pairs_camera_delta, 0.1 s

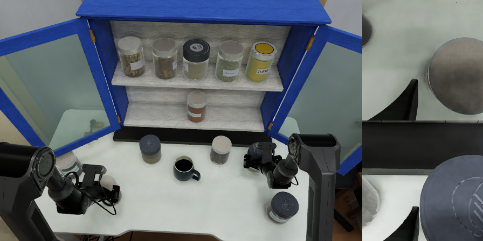R 320 151 1023, 2 -19 98, 100 2 -1, 96. L -277 242 875, 5 10 99, 100 8 -6, 99. Camera 965, 0 -62 -79

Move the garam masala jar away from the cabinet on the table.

R: position x=-2 y=-3 z=+2 rotation rx=+0.5 ry=-0.3 rz=-0.4 grip=-34 | L: position x=-3 y=-7 z=-41 rotation rx=-0.7 ry=+0.1 rz=-0.1 grip=+1
